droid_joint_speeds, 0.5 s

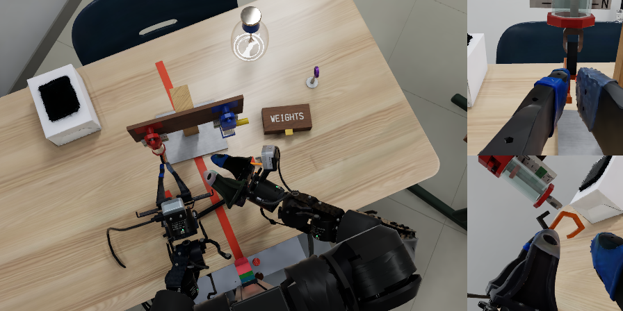R joints 0 28 -48 73 63 36 31, 280 -18 175, 75 64 15, 49 -39 -78, 70. L joints -2 -9 42 54 -30 22 -57, 323 72 144, 98 -11 19, -11 -99 0, 5. Camera 76 21 1105, 21 -9 -97, -39 -92 0

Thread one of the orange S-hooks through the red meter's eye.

[0.00, 0.00, 0.00, 0.00, 0.00, 0.00, 0.00, 0.24, -0.02, 0.02, 0.00, 0.00, -0.03, -0.03, 0.03, 1.00]
